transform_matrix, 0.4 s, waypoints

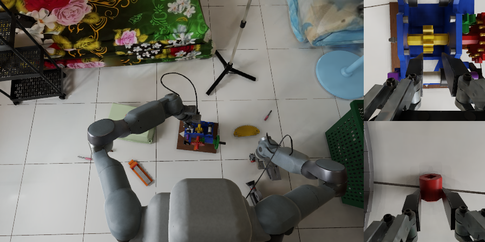R 319 -392 18, 0 0 -100, -19 98 0, 26. L 471 -24 209, -7 -39 -92, -99 13 2, 22. Camera 59 51 1515, 32 0 -95, 0 -100 0
right matrix: -0.982 -0.191 -0.001 0.319 -0.191 0.982 -0.002 -0.392 0.001 -0.002 -1.000 0.018; gripper: 0.026
left matrix: -0.113 -0.991 -0.068 0.471 -0.910 0.131 -0.392 -0.024 0.398 0.017 -0.917 0.209; gripper: 0.022

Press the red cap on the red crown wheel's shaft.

right matrix: -0.982 -0.191 0.009 0.320 -0.191 0.982 -0.001 -0.392 -0.008 -0.003 -1.000 0.018; gripper: 0.012
left matrix: -0.113 -0.991 -0.068 0.471 -0.910 0.131 -0.392 -0.024 0.398 0.018 -0.917 0.209
